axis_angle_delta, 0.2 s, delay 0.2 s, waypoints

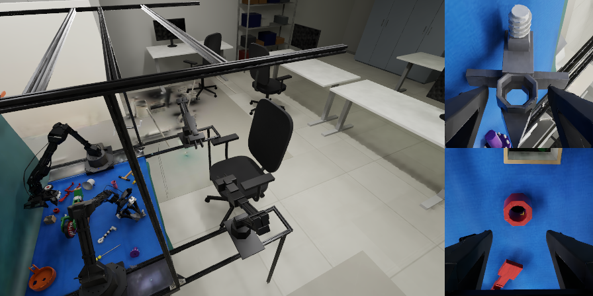R 265 -136 68, 1 1 -100, 99 -15 1, 44. L -193 136 49, -57 57 -59, -68 7 73, 47. Camera -346 1033 1182, -32 -70 -63, -91 42 0

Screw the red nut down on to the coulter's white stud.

right position: 0.0 -0.1 0.0; rotation: -0.31 -0.95 -0.04 0.7; gripper: 4.4
left position: 1.0 -0.6 1.0; rotation: -0.91 -0.21 0.36 0.8; gripper: 4.8
